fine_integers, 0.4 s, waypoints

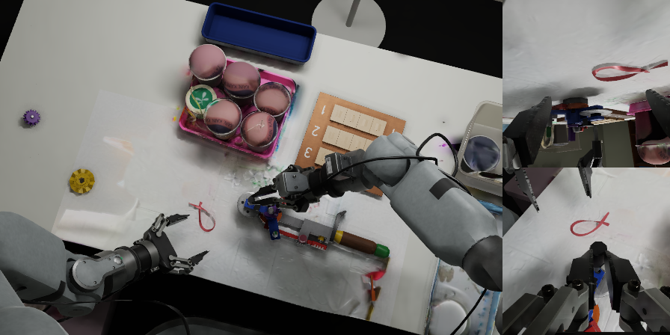R 351 90 93, -30 73 -61, 92 38 0, 13. L 259 189 40, 54 -54 -64, 71 71 0, 79. Camera 142 42 1317, 22 6 -97, 26 -97 0
35069,9022,9325,-12779,-19172,-6361,1316,25913,18864,4044,8783,21267,-4119,7924

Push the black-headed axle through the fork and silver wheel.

35026,9519,8710,-13186,-19049,-6453,0,25911,18828,4039,8818,21266,-4129,8016
